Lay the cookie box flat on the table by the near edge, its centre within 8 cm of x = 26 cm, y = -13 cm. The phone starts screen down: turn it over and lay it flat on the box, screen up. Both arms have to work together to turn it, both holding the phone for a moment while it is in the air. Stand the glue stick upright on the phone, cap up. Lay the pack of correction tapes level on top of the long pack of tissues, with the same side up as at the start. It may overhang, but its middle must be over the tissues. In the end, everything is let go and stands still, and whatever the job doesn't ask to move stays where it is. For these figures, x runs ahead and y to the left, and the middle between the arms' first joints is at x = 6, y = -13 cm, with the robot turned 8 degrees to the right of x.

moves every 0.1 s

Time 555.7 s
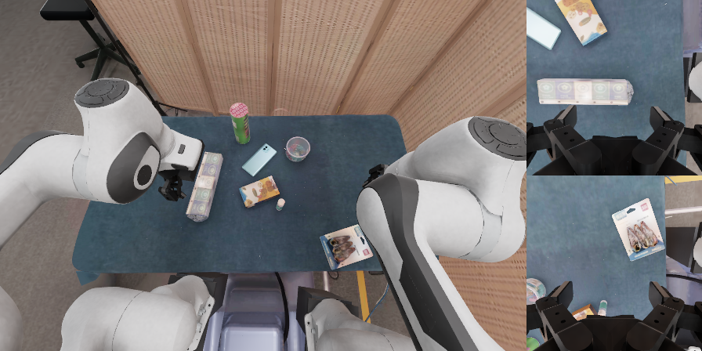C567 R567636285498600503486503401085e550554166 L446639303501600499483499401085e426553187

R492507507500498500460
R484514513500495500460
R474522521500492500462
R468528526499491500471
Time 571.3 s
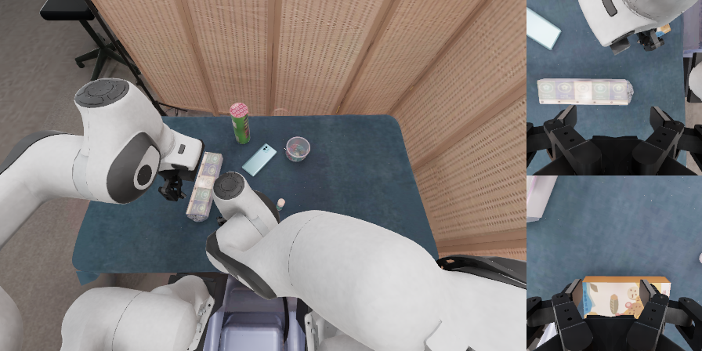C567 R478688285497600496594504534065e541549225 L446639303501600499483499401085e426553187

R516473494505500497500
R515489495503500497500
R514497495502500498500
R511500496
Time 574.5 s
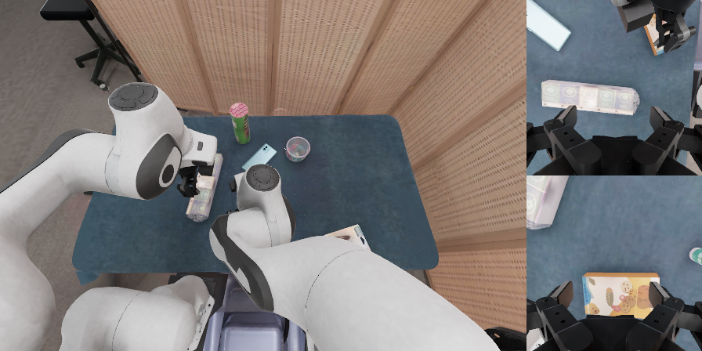C567 R485682287481598495594520529085e543546212 L453644308500600501493501400085e429550194

R511489497501502510500 L531521523498488499500
R511489497501502510500 L532522525498488499500
R510488496500503511500 L533522528498487499500
R511488496500503513500 L536524531499485499500
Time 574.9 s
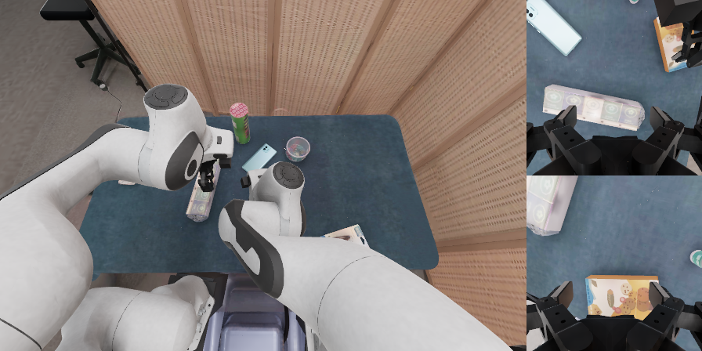C567 R488680289469595497591531526085e544546210 L462651314500600501505501400085e432547205

R509489494499502511500 L531521526499488499500
R508488493498502511500 L531523527498488499500
R507487492498502513500 L531524529498487499500
R506485493497502515500 L534526533499485499500
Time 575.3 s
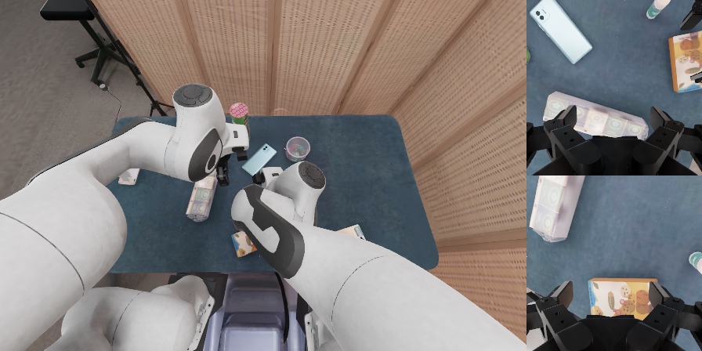C567 R491679290458591498588541522085e546546209 L470657320500600501516501401085e435545216

R505486492498501512500 L528522529499488499500
R505486492498501513500 L527523531498487499500
R504485492497501515500 L525524534499487500500
R504484493497501517500 L527526538499485500500
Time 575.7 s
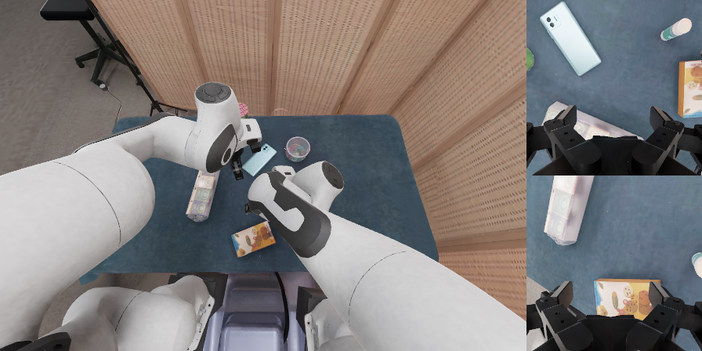C567 R494677291447585497583552520085e547546209 L478662327501600500528500404085e438545229

R503485493498501514500 L522523533499488501500
R504485494498502514500 L521525535499488501500
R504484494497502515500 L521526538500487501500
R505483495497502517500 L522527542500486501500
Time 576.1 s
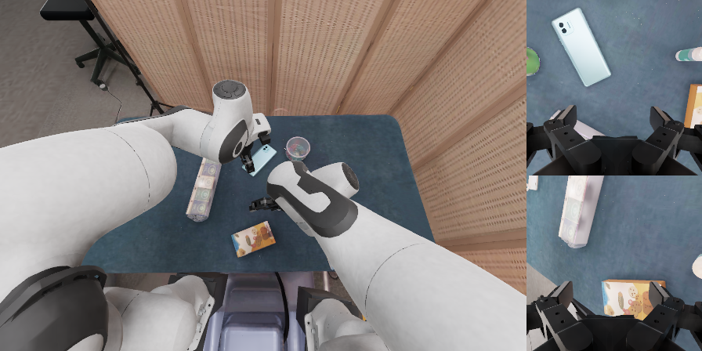C567 R496675292437578498576562516085e549545209 L484669335501600500539500408085e440548241

R504484495498501514500 L519523536500489500500
R504484496498502515500 L519526537499488500500
R503484496498502516500 L519528539500487500500
R503484497498502518500 L520530543500486501500
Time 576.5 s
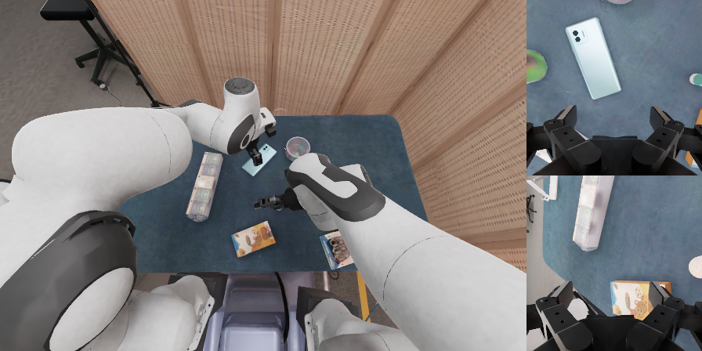C567 R499672293428569499568572514085e551545210 L489675344501600500549499413085e443552253

R502487497498502515500 L517526537500489501500
R503487498498502515500 L517531535500489501500
R502487498497502516500 L516535535500487501500
R503486499497502518500 L516540537500486501500
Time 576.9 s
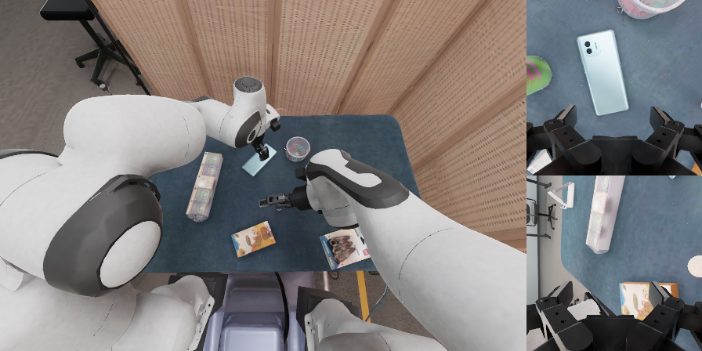C567 R502670294420560500559580511085e552545212 L493683352501600499559499419085e445557263

R502488499498502516500 L513534531501489501500
R502488501498502516500 L511538528501489501500
R501487502498502517500 L509540525501488501500
R501486503498502517500 L508540523501488501500
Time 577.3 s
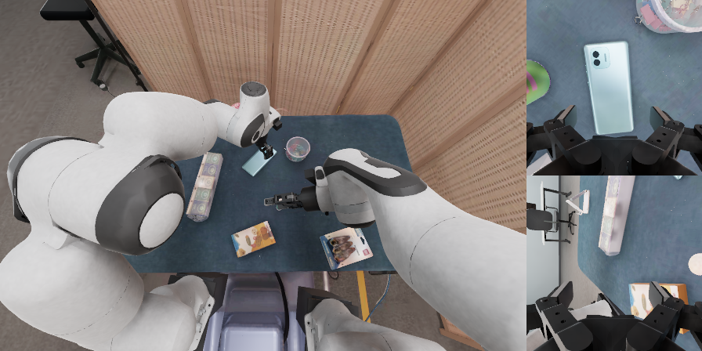C567 R504668294414550501550586508085e554546215 L495691357501600499566498425085e448563271

R501486504498502516500 L508538522501489501500
R499488504499501512500 L507528518501492502500
R499488504499500512500 L505524515501494502500
R498488504499500512500 L504520513502495502500
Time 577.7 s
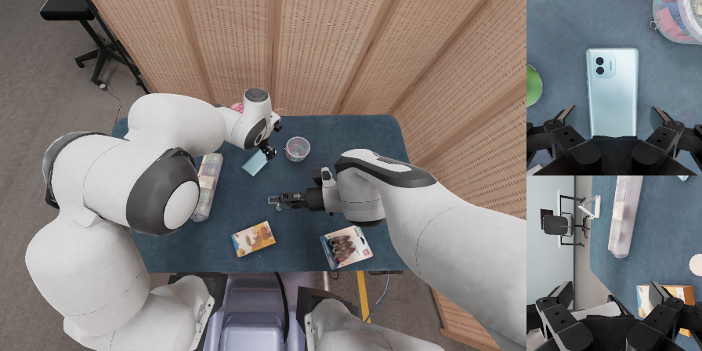C567 R507667294409541503541591506085e556547219 L497701360501600498572498431085e450569277

R498487504499501512500 L503518512502496501500
R499488504499501511500 L502517511502497501500
R499489503499501510500 L502516510502497501500
R498489503499501510500 L502515509502497501500
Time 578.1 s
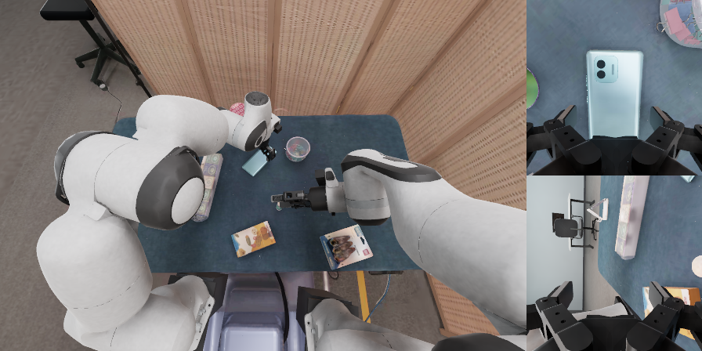C567 R508666295406535504535594504085e557547222 L497705360501600498574498433085e451571279

R498488503499500510500 L502515509502497502500
R498488503499500509500 L502514509502497502500
R498489503500500509500 L502513509502498502500
R497490502500500507500 L502510509
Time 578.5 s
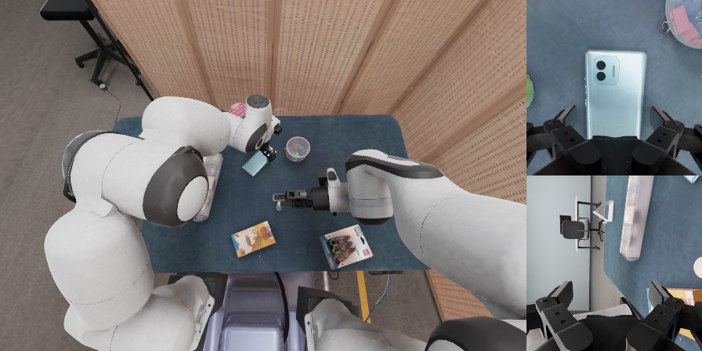C567 R509665296405531504531595503085e558548224 L497708360501600498575498434085e452573280

R496490502500500506500 L501507509
R495490501500500505500 L501505509
R495490501500500505500 L501504509
R496492501500500504500 L501504507
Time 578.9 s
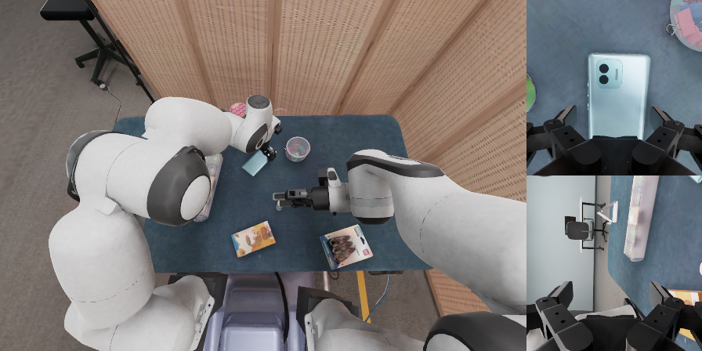C567 R508663296404527504528596503085e558548225 L497709362500600499575500434085e453574281

R498495500 L502503504
R499498500 L501502502
hold
hold
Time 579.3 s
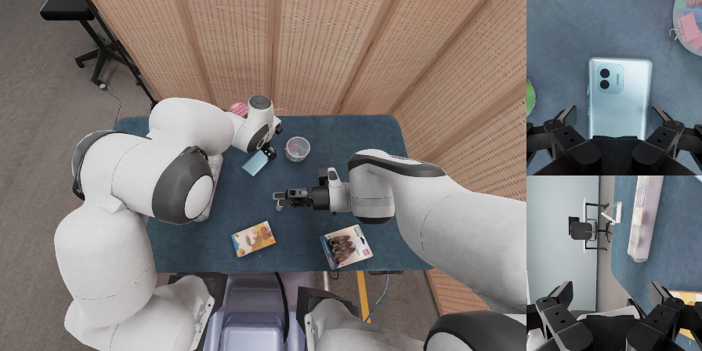C567 R508662296403526505526597503085e558548225 L498710363500600500576500434085e453575282

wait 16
L502500497499501499500
L504500495
L504501495499502499500
L504501495
L502501496
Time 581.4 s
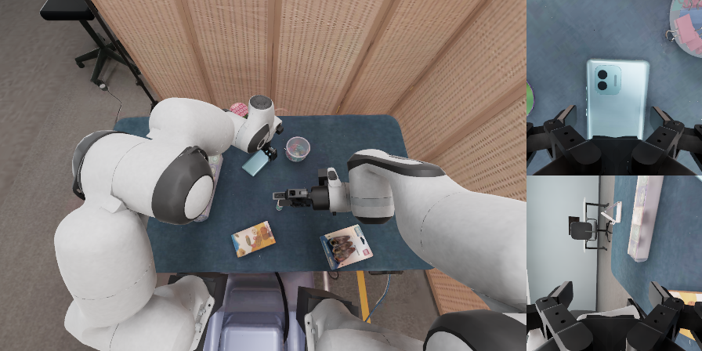C567 R508663296403526504526597503085e558548225 L499709363500600500575500434085e454575282

L501501496
L500501497
L500501497
L500501497
L500501497
hold
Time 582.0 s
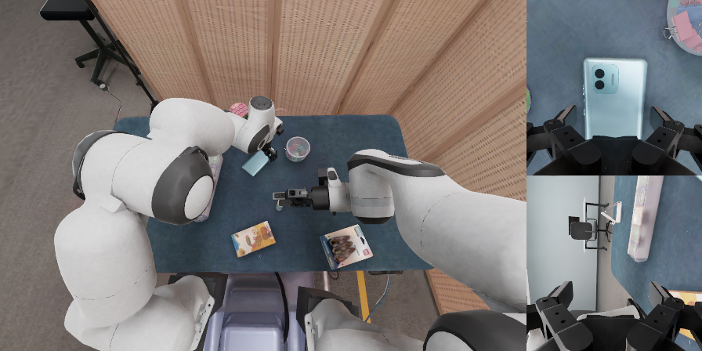C567 R508663296403526504526597503085e558548225 L499710362500600500574500433085e454575282

hold
hold
hold
hold
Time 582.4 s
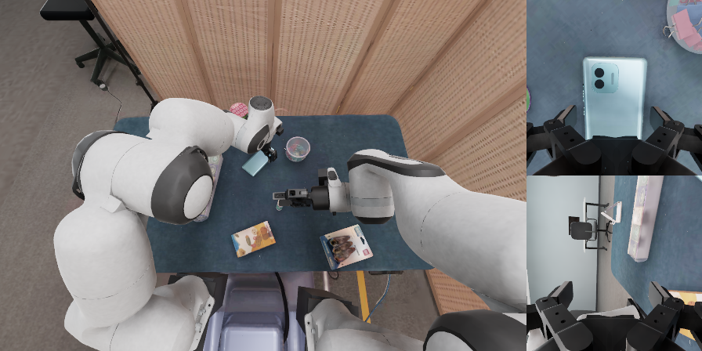C567 R508663296403526504526597503085e558548225 L499710362500600499574500433085e453575282

hold
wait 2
L500502499
L500505499
L499508499
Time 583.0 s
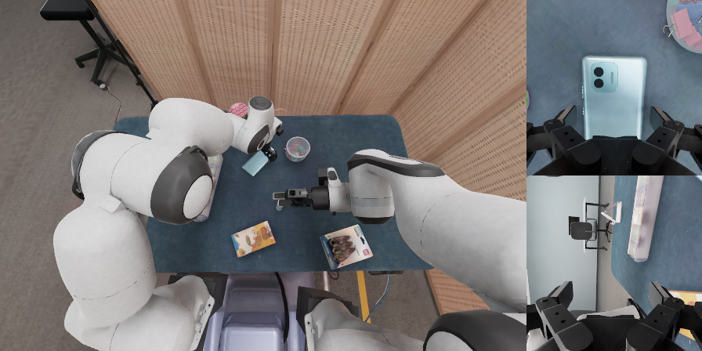C567 R508663296403526504526597503085e558548225 L499710361500600499574499433085e453575282

L499510500
L499512501
L499511502
L500509503
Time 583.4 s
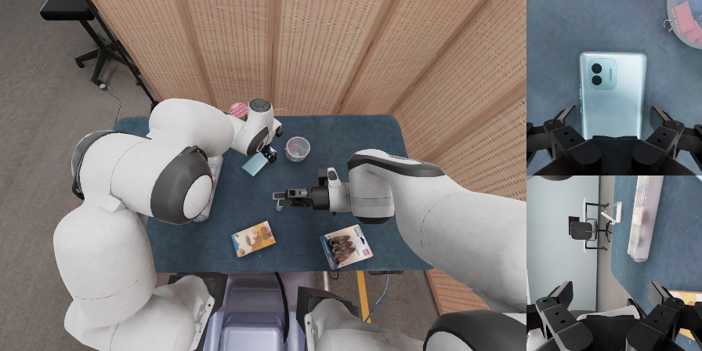C567 R508663296403526504526597503085e558548225 L498711360500600499574499433085e453575282

L500508504
L501507504
L501507505
L501507504
L500507504
L500506504
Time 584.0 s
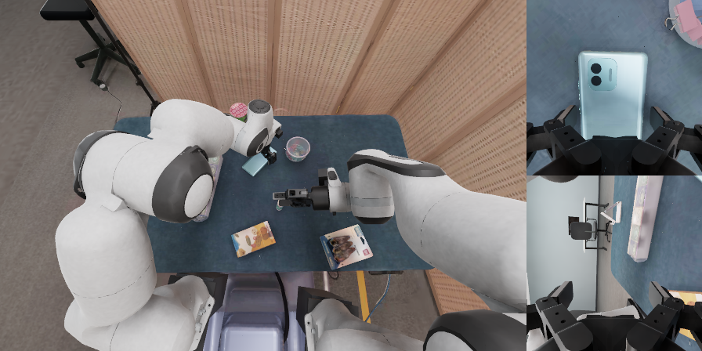C567 R508663296403526504526597503085e558548225 L498713360501600499574499433085e453576282

L500503504
L501501504
L502499504
L502499503
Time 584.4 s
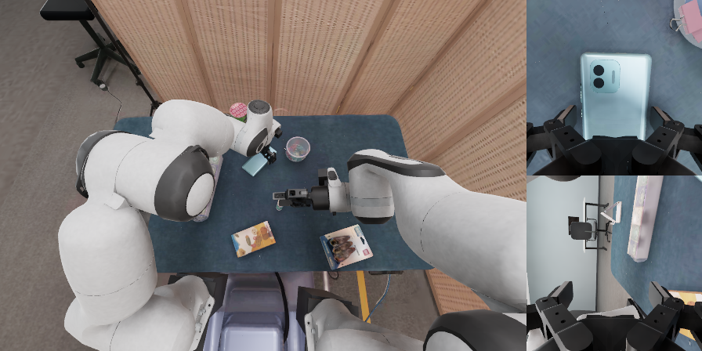C567 R508663296403526504526597503085e558548225 L498713361501600499575499433085e453576283

L502499501
hold
hold
hold
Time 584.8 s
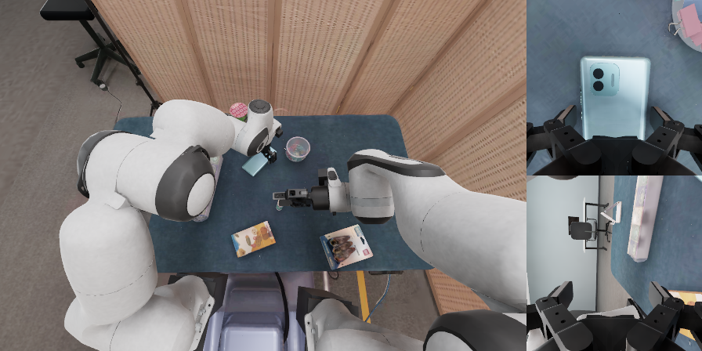C567 R508663296403526504526597503085e558548225 L499713361501600500574499433085e454577283

hold
hold
hold
hold
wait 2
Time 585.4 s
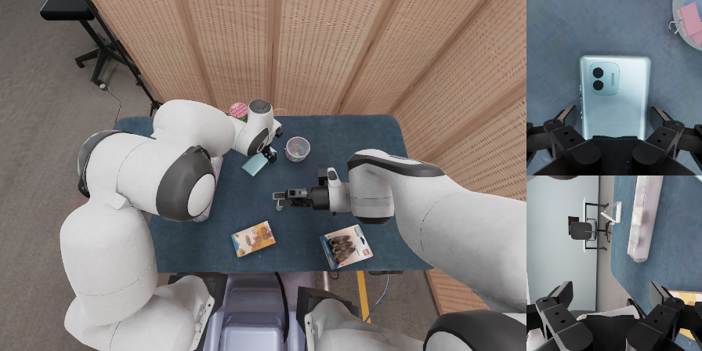C567 R508663296403526504526597503085e558548225 L499713361501600499574499433085e454577283

hold
L500499500500499500460
L500499500500499500460
L500500500500499500460
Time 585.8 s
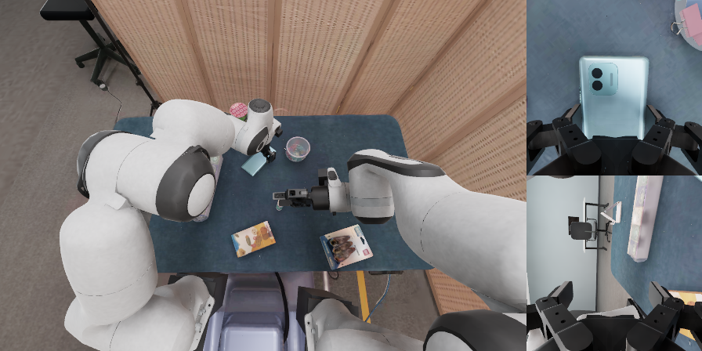C567 R508663296403526504526597503085e558548225 L498713362500600500574500433072e454576283

L501501498500499500460
L501502497500499500460
L501502497500499500460
L501502497500499500460
L501502497
L501502497
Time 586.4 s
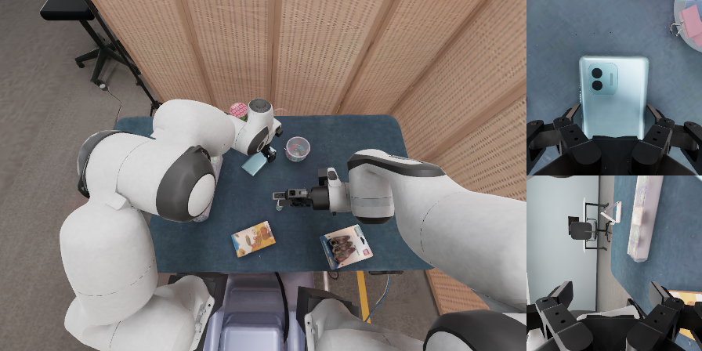C567 R508663296403526504526597503085e558548225 L498713362500600500575500433071e454576283

L501502497
L500502498
L498488494499499497490
L497474490498498495490
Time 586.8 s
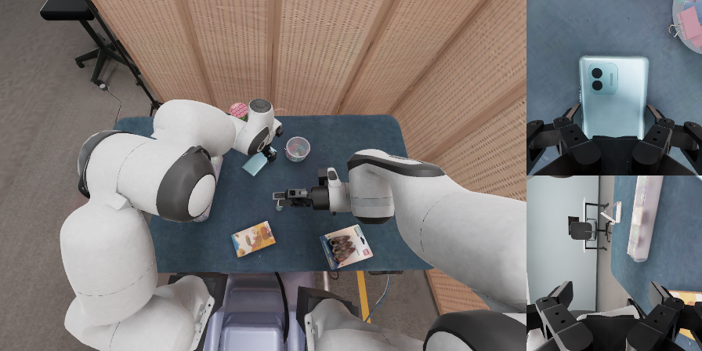C567 R508663296403526504526597503085e558548225 L499713361501600499576498435071e453576282

L495464482496496488490
L492455476494496482490
L486451471493495478490
L481451468493494477490
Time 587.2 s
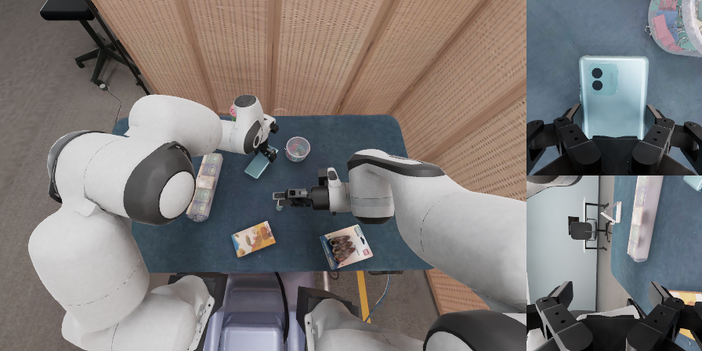C567 R508663296403526504526597503085e558548225 L500705356520598492579479442071e446571280

L479455464493494477490
L481458462493495477490
L483460460493495477490
L484460461493495477490
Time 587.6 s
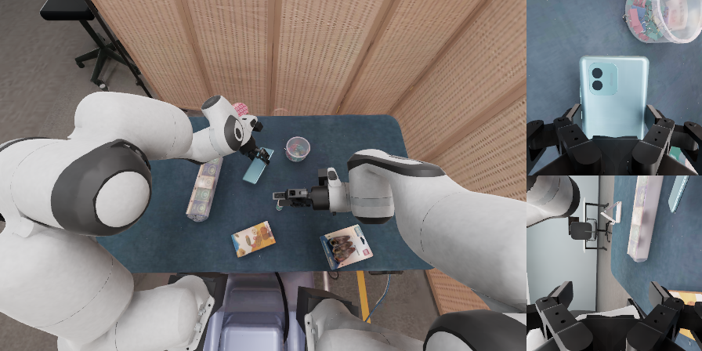C567 R508663296403526504526597503085e558548225 L497696347542590486577457452071e435564275

L485461461494494477490
L484461462495494477490
L484462462495494477490
L483463462495494477490
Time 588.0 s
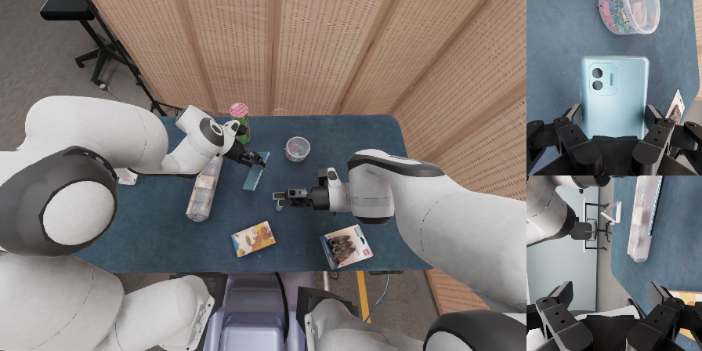C567 R508663296403526504526597503085e558548225 L495686336567572482564431466071e428558267

L483463463495494477490
L484464463495493478490
L484465463495493478490
L485466462495492478490
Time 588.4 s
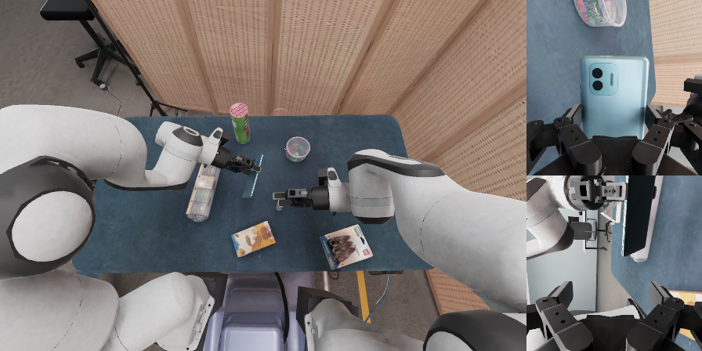C567 R508663296403526504526597503085e558548225 L492677326584551483547414479071e424555260

R491496502499501508500 L485466462495492477490
R483492505498503515500 L485467462495492477490
R475489505498504522500 L486467462494491477490
R473490505498503525500 L488467463494491477490
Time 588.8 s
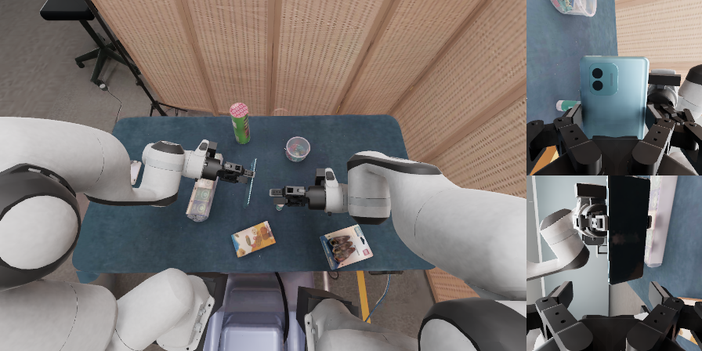C567 R503659298401514508514599500085e558549228 L489668316596527487526404492071e422553256

R480495504499502519500 L490476472497493484490
R489499503500501512500 L497479475498494486490
R496500503501500507500 L502480478498494487490
R498497503502499505500 L505480478498494486490
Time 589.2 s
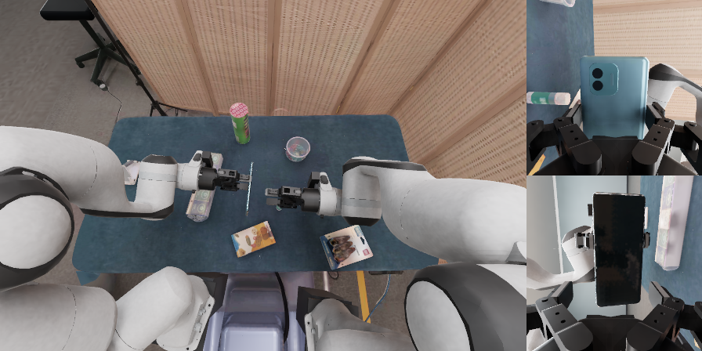C567 R499659298401504510504600497085e559552234 L490662310599510492510401500071e421552255

R499496503503499505500 L502485483500495490490
R499496502503499504500 L503489487501496493490
R500498501502499503500 L504491491502497496490
L505492493502498497490
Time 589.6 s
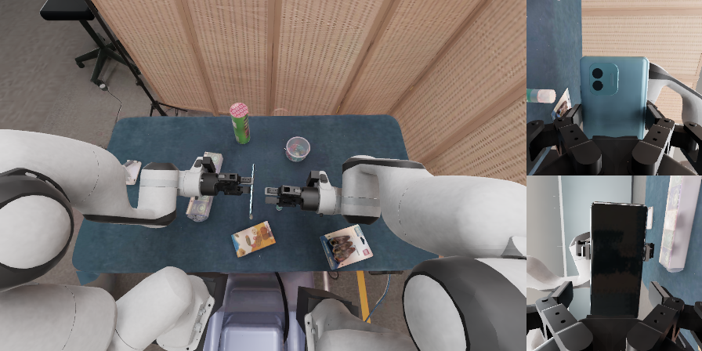C567 R499658299400501509501600500085e559552236 L492660307600503496503400503071e421552255

L507493492502499498490
L508493492502499498490
L509494492503499498490
L509494491503499498490
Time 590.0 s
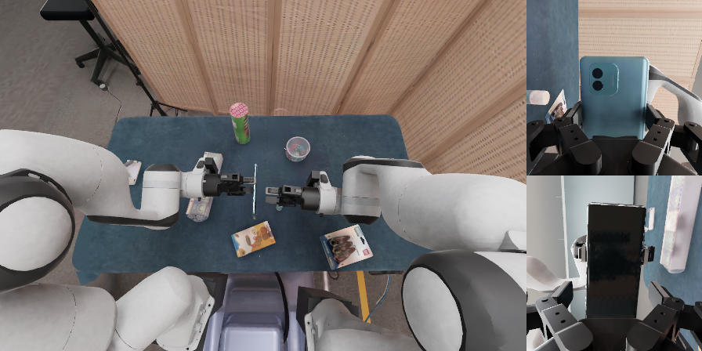C567 R499659299400500510500600500085e560553237 L494659307600500497501400504071e421552255

L507495492503500499490
L504496492
L501496493503500500490
L500496494503500500490
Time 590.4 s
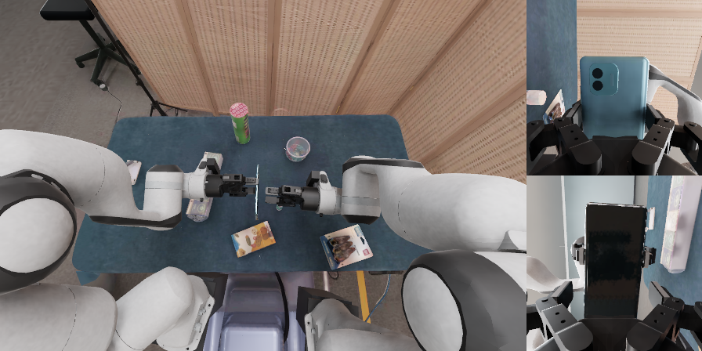C567 R499658299400500509500600500085e560553237 L496659306600500497500400504071e422552255

L500496494503500500490
L500496494503500500490
L500497495
L499498496
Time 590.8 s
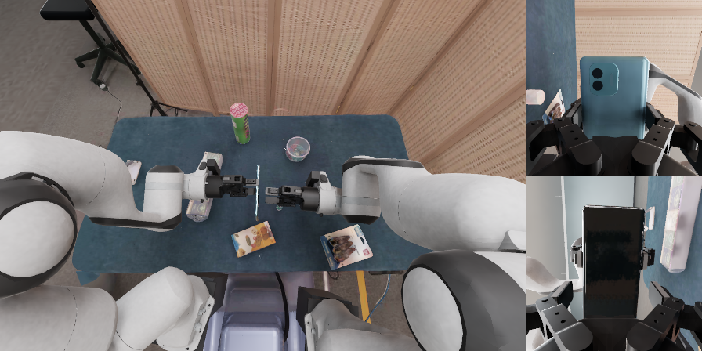C567 R499659299400500509500600500085e560553237 L496658305600500497500400502071e422552254

L498498498
L498499499
L498499501
hold
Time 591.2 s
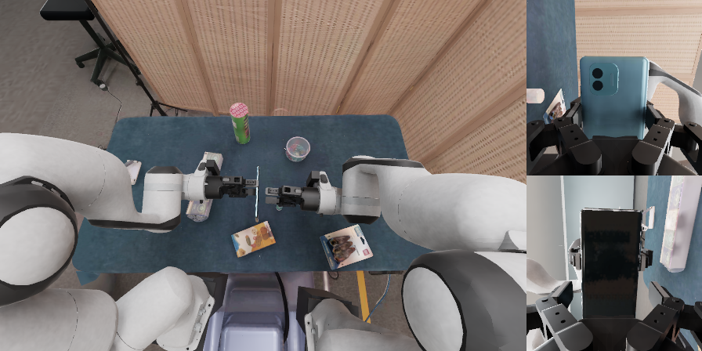C567 R499659299400500509500600500085e560553237 L496658305600500497500400501071e423551252

hold
hold
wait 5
R494501496499499500500
R490500494
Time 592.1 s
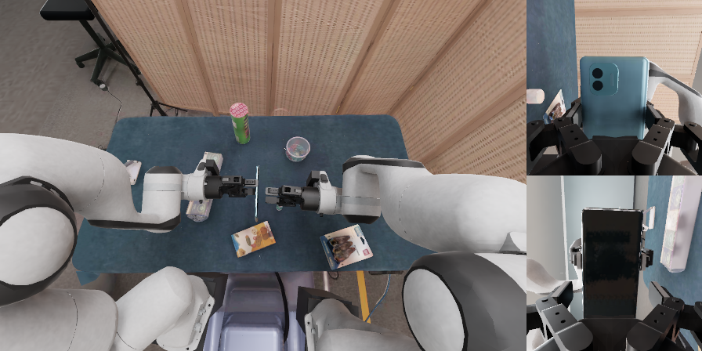C567 R499658299400500509500600500085e559552237 L496658305600500497500400501071e423551252

R486500492498497500500
R487500492
R487500493
R488500493498498500500
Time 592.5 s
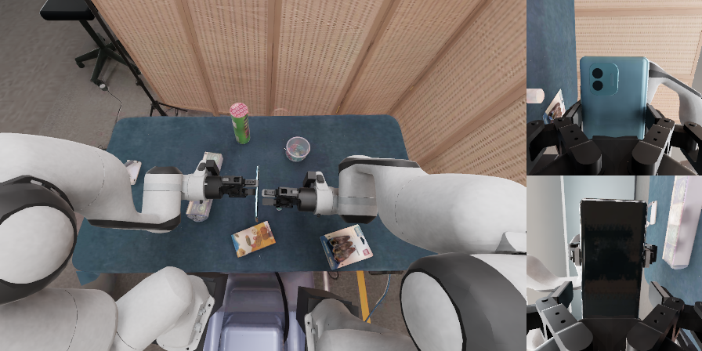C567 R496658297400500506500600500085e559552237 L496658305600500497500400501071e423551253

R488500493
R488500493498498500500
R487500494
R489500495
